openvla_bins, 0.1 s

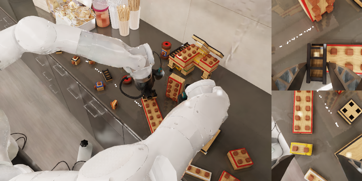R 155 137 760, -6 41 91, 97 -19 15, 74. L 54 17 944, 19 48 86, 26 82 -51, 31. Camera 807, 0 -63 -78

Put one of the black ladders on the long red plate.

128 128 128 128 128 128 251 128 129 130 128 128 128 0
